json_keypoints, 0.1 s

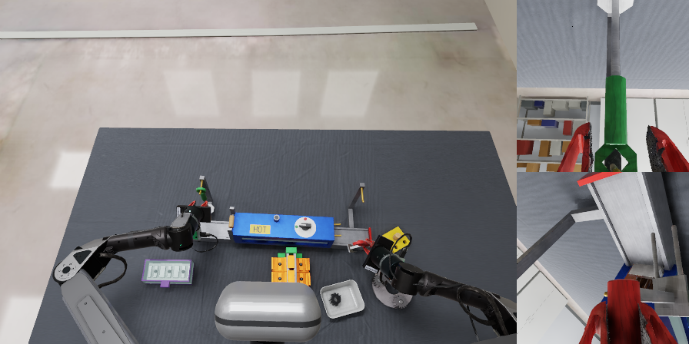R 382 -324 178, 61 15 -78, -74 45 -49, 18. L 522 219 199, 71 -4 -70, 7 100 1, 29. Camera 62 -3 1261, 48 2 -88, -1 -100 -2
{"right": {"points": [308.5, -342.5, 271.6, 395.8, -332.5, 187.7, 367.6, -315.4, 169.0]}, "left": {"points": [436.7, 224.6, 283.1, 523.5, 243.6, 198.9, 520.0, 194.9, 198.5]}}

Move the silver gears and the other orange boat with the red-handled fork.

{"right": {"points": [323.6, -347.3, 272.3, 403.5, -334.7, 183.2, 388.9, -324.8, 173.7]}, "left": {"points": [436.8, 224.7, 283.0, 523.7, 244.1, 198.8, 520.1, 194.6, 198.3]}}
